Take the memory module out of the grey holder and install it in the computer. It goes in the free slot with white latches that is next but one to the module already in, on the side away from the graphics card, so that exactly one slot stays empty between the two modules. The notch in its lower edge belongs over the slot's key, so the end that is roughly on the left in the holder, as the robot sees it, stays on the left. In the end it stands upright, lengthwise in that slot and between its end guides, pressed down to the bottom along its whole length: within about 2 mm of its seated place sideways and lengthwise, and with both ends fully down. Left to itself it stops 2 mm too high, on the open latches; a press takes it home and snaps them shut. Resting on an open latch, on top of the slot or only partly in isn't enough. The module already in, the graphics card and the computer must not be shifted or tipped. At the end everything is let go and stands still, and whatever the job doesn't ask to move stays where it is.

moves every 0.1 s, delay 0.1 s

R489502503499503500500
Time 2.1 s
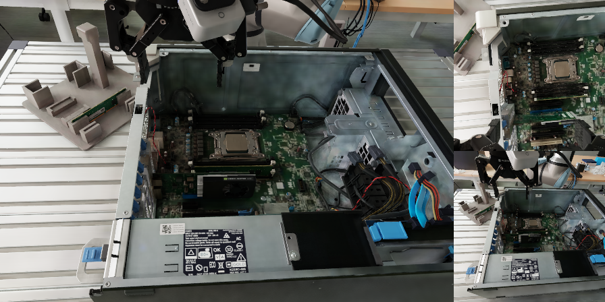C549 R489566334502600506600498497087

R461507511498511501500
R428513523497521502500
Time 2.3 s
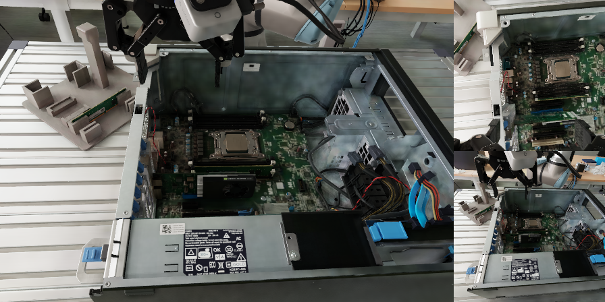C549 R487567335502600506600498495087

R409516536496527502500
R414515542496526502500
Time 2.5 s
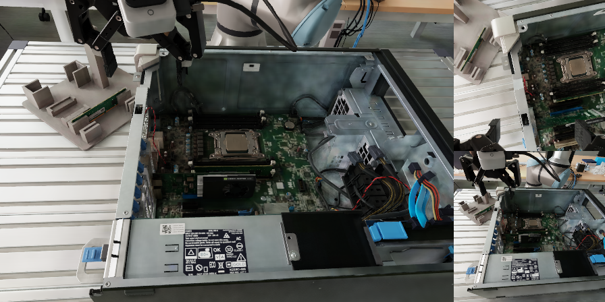C549 R473569339502600503598499481087

R440510534497519502500
R472505517499509502500
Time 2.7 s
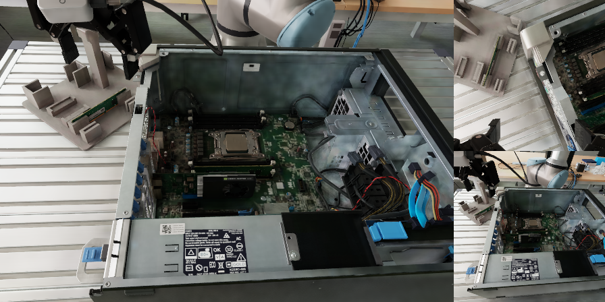C549 R457572347501600501594499466087

R494501504
hold
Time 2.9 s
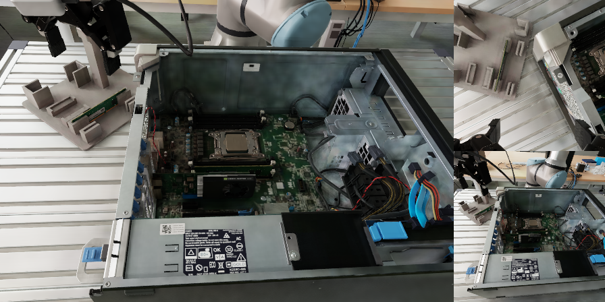C549 R453573350500600500592500461087

hold
hold
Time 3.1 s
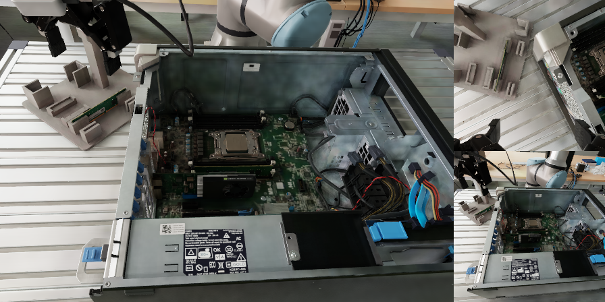C549 R453573350500600500592500461087

R493508505500502500500
R478528516500507500500
R461552532500514500500
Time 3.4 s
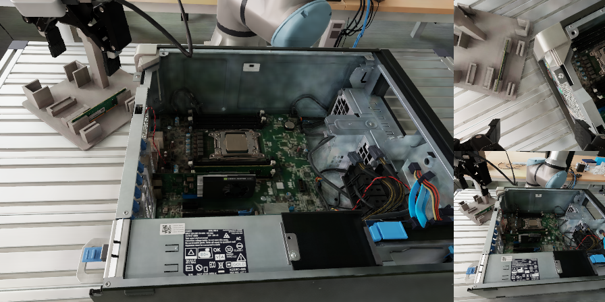C549 R452574351500600500592500460087

R455567545500518499500
R462564548500518499500
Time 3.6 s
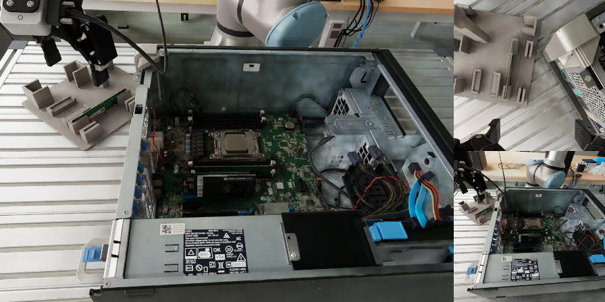C549 R444584357500600500587500451087

R477545536500512500500
R490521518500506500500
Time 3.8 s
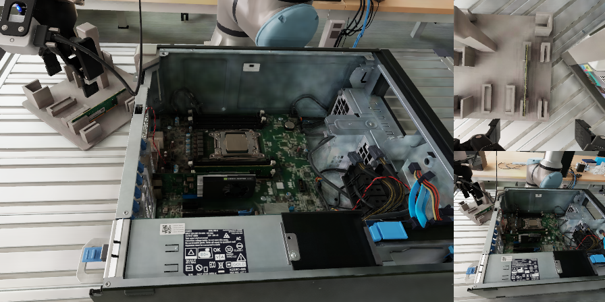C549 R438596365500600500582500442087

R497505505
hold
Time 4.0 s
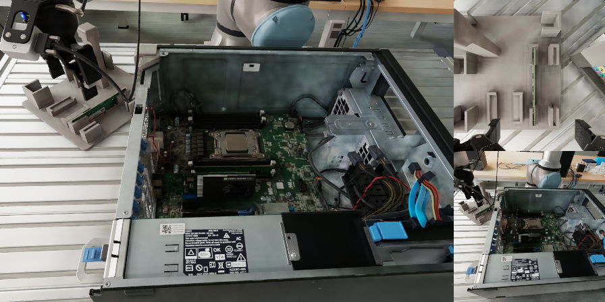C549 R437599368500600500580500440087

hold
hold
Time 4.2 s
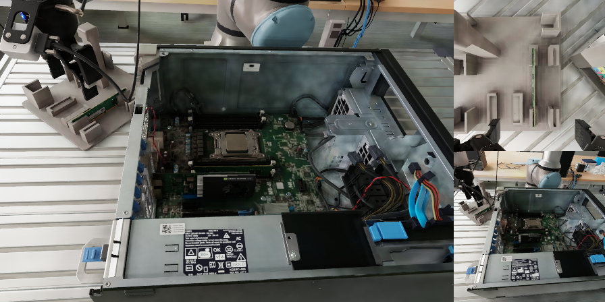C549 R437599368500600500580500440087

R502509504
R509531516
R519549527500499500500
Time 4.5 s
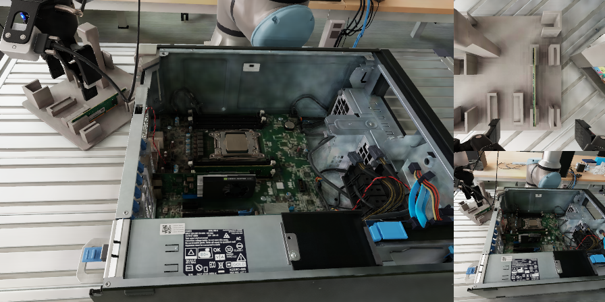C549 R437601369500600500580500440087

R520545526
R512523513
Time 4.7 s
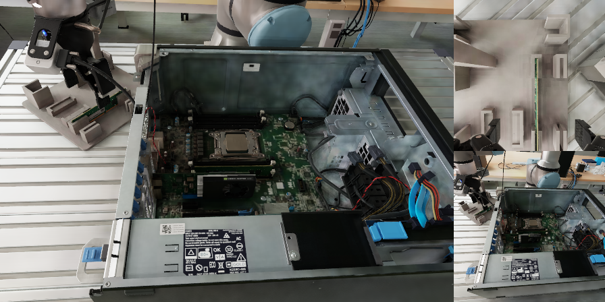C549 R440610374500600500580500440087

R503507504
hold
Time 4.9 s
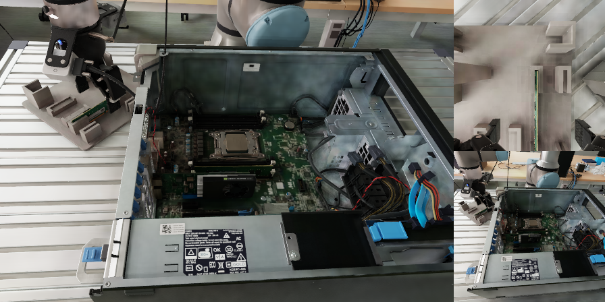C549 R442613376500600500580500440087

hold
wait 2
R501501500500500500460
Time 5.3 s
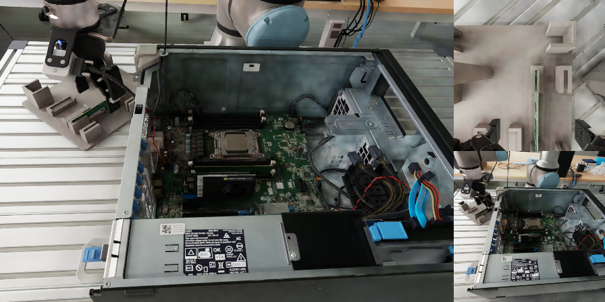C549 R442613376500600500580500440087

R501500500500500500460
R501500500500500500460
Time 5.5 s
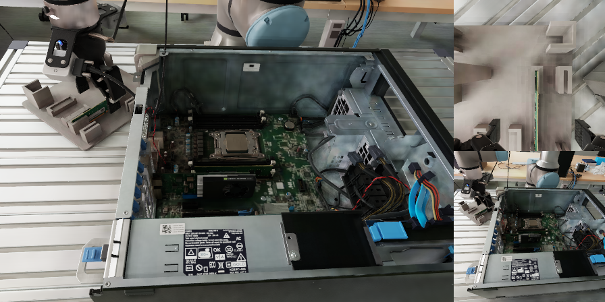C549 R442614376500600500580500440080

R500500500500500500460
R500500500500500500460
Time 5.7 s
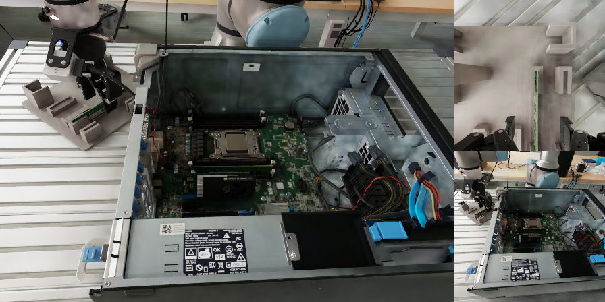C549 R442614376500600500580500440052

R500500500500500500460
R500500500500500500464
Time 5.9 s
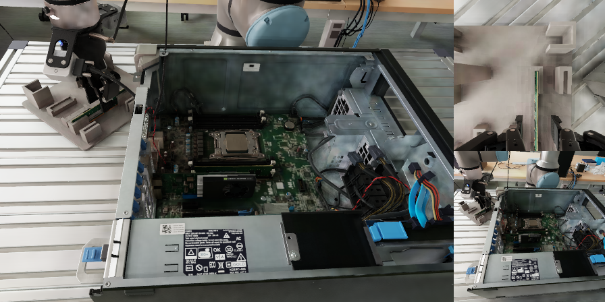C549 R442614376500600500580500440028

R500500500500500500479
R500500500500500500492
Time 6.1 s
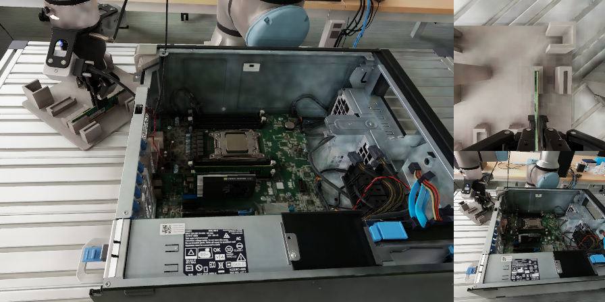C549 R442614376500600500580500440004

hold
hold
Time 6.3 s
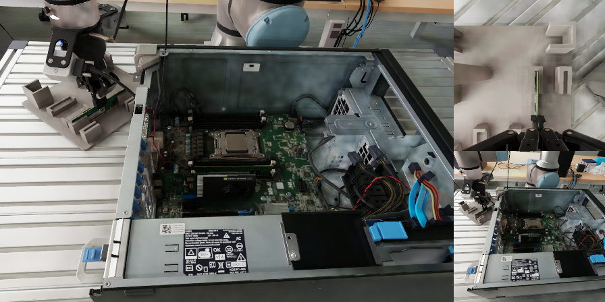C549 R442614376500600500580500440001

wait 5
R500497500
R500495500
R500489500
R499486499
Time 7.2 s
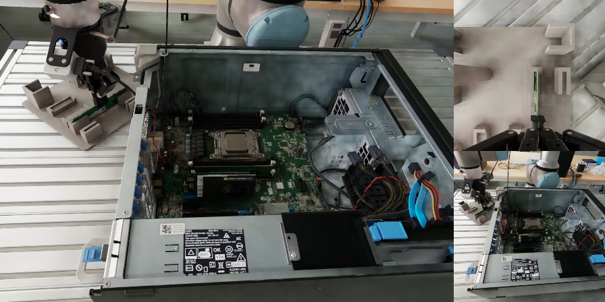C549 R443613377500600500580500440001

R498483499
R498484499
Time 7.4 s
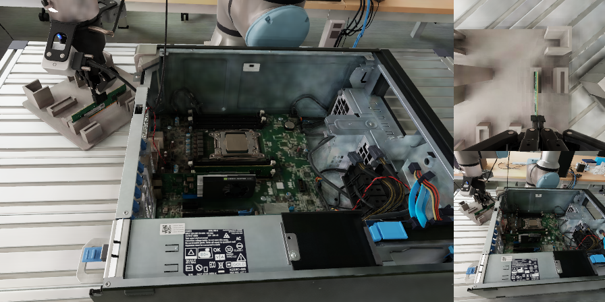C549 R443610377500600500580500440001

R498484499
R499484500
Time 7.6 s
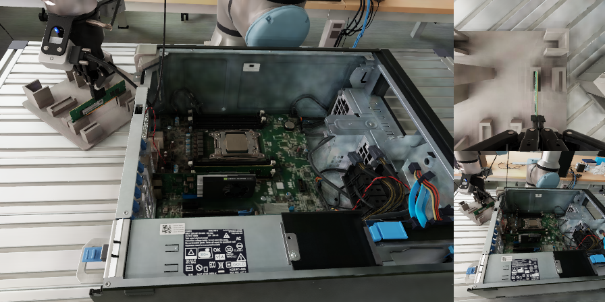C549 R443608376500600500580500440001

R499489500
R499494500
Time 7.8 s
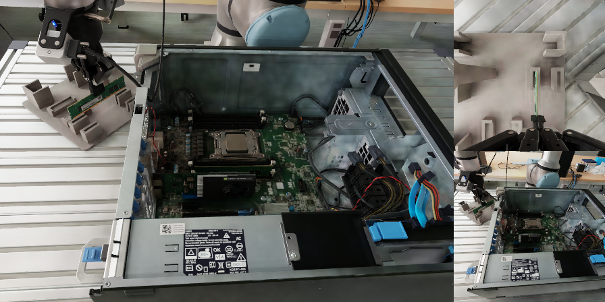C549 R443605377500600500580500440001

R498499499
R498499499
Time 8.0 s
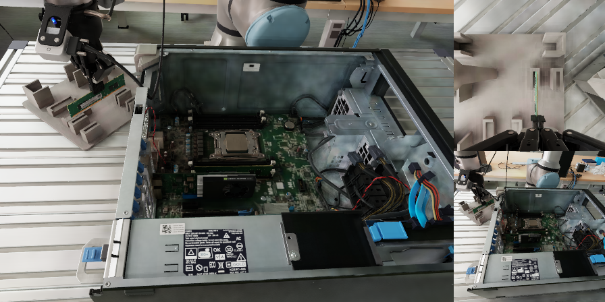C549 R443604377500600500580500440001

hold
hold
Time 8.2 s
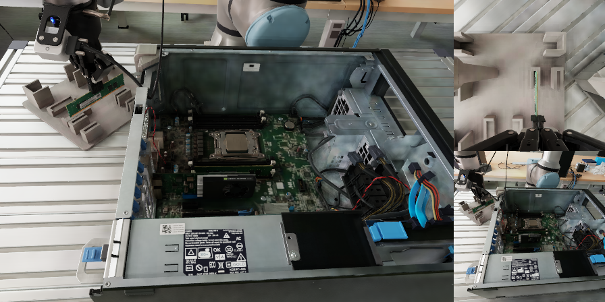C549 R442604376500600500580500440001

hold
R499494498
R498479493500502500499
R498457487500504500499
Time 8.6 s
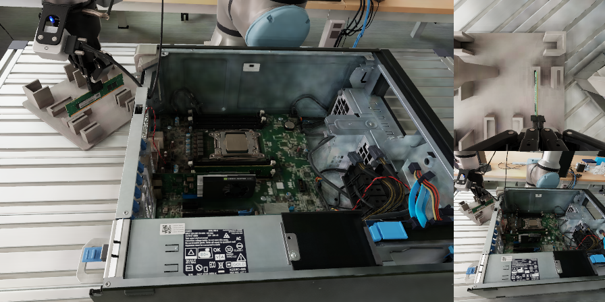C549 R442603376500600500580500440001

R500435483500506500499
R506422482500506500499
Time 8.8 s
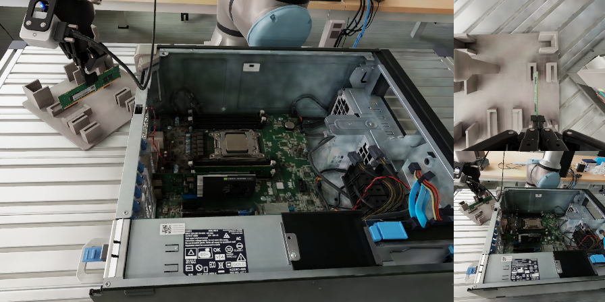C549 R442595373500600500578500438001

R514416484500506500499
R520420488500506500499
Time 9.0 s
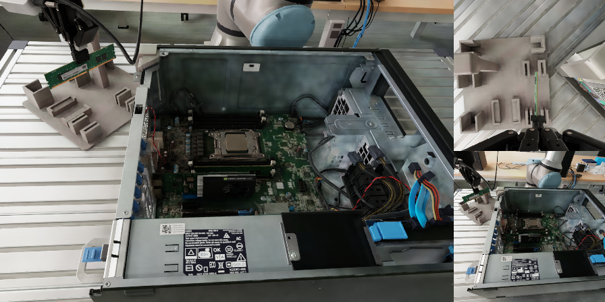C549 R443580370501600500576500435001

R522432493500505500499
R517455497500503501499
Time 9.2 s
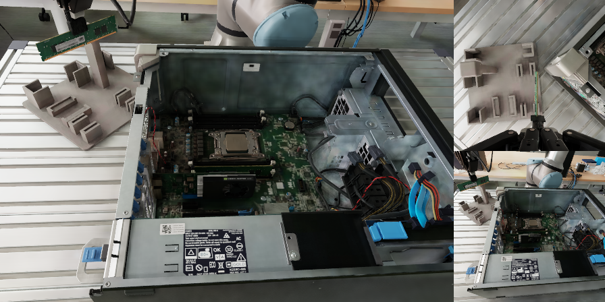C549 R447566368501600500573500432001

R509480499
R502496500
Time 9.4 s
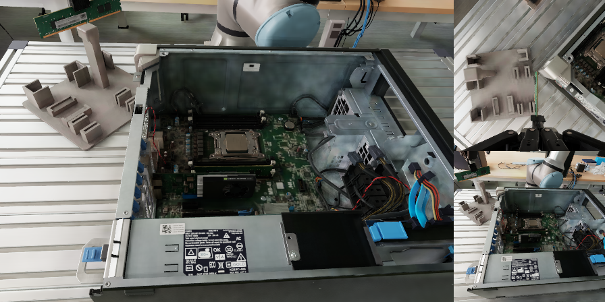C549 R449558368500600500572500431001

hold
hold
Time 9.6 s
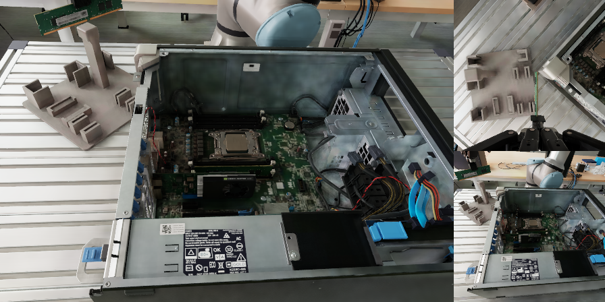C549 R450558368500600500572500431001

hold
R502500499500501500499
R505500495500503500499
R511500490500505500499
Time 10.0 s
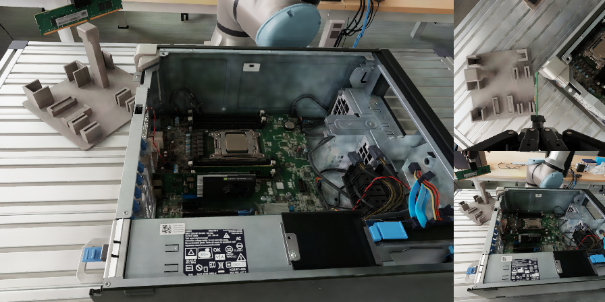C549 R450558367500600500572500430001

R518500484500507500499
R523500480500510500499
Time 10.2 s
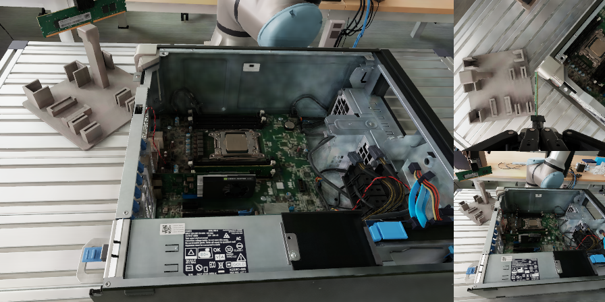C549 R452558365500600500569500428001

R529500477500512500499
R533500476500513500499
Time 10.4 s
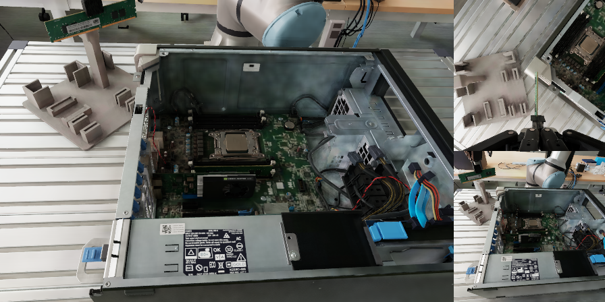C549 R457558361500600500564500423001

R537499475500514500499
R540499475500515500499
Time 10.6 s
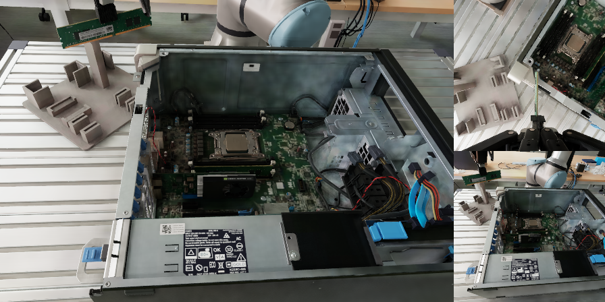C549 R463558357500600500558500418001

R543500476500516500499
R546500478500516500499
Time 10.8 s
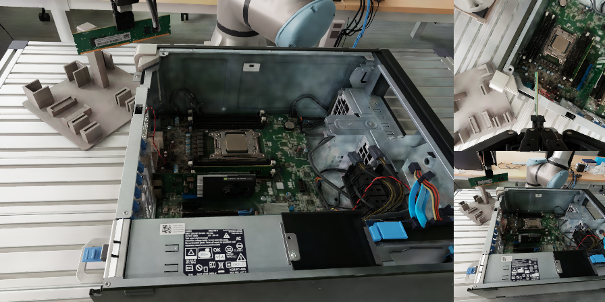C549 R470558352500600500549500413001

R545500480500516500499
R544500483500515500499
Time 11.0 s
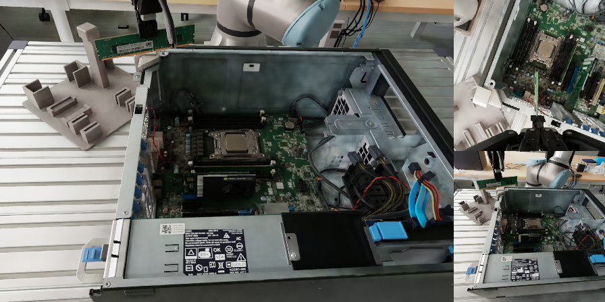C549 R478558348500600500540500408001

R542500486500514500499
R540500489500513500499
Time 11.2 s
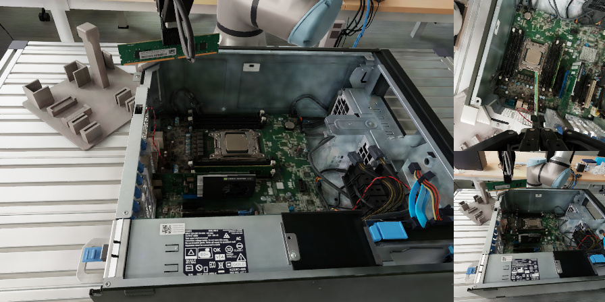C549 R486558345500600500531500405001

R535500491500512500499
R528500493500509500499
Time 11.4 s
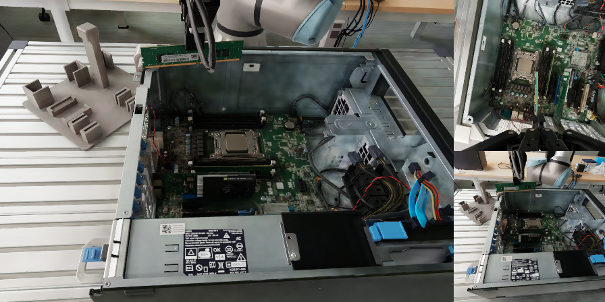C549 R494558343500600500523500403001

R521500496500507500499
R513500498500504500499
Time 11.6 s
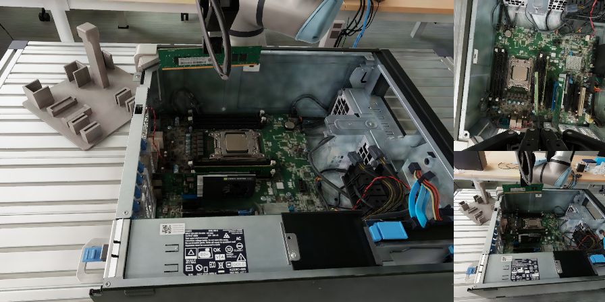C549 R499558342500600500518500402001

R506500499
hold
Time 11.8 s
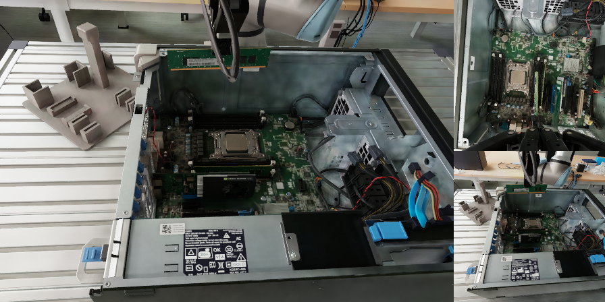C549 R501558342500600500515500401001

hold
hold
